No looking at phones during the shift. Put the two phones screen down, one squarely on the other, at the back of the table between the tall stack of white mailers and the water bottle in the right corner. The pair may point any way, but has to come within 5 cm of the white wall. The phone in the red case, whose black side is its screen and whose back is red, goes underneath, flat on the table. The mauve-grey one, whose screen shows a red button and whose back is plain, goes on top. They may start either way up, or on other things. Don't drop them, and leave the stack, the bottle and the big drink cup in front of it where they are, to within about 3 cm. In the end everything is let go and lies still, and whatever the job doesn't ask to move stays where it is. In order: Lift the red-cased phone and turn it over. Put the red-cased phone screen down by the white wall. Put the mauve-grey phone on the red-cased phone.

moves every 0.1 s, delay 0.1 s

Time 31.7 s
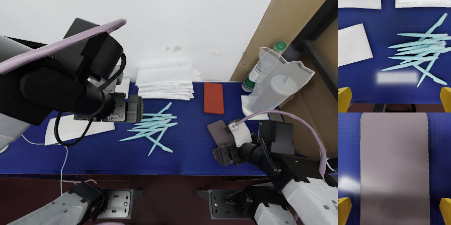C563 R554633285483588544593499537094 L464586297500594535600501497093

hold
hold
hold
hold
hold
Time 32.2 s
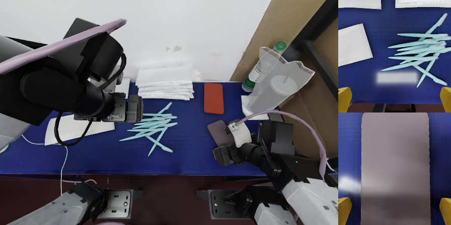C563 R554633285483588544593500537094 L464586297500594535600501498093

hold
hold
hold
hold
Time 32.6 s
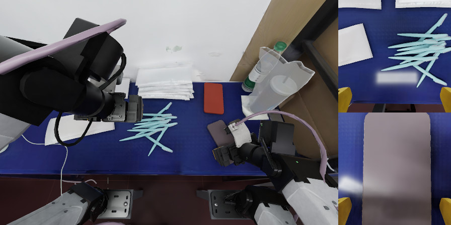C563 R554633285482588544592500538094 L464586297500594535600501498093

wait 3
R501503498
R502504496
R501503497
hold
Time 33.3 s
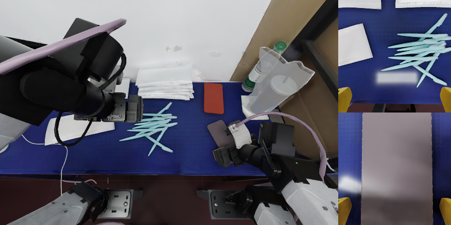C563 R554634284482588544593500537094 L464586297500594535600501498093

R499498502
R498496504
R498497504
R499497504
R500496504
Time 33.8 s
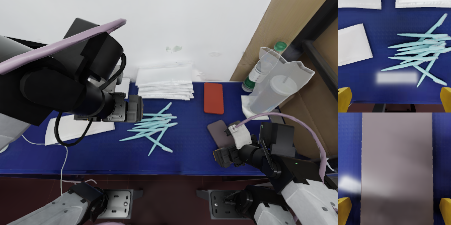C563 R554634284482588543593501538094 L464586297500594535600501498093

R500496505
R500496505
R500496505
R500495505
R500495505
R500495505
R500495505
R500495505
R500495505
R500495505
R500495505502500500468
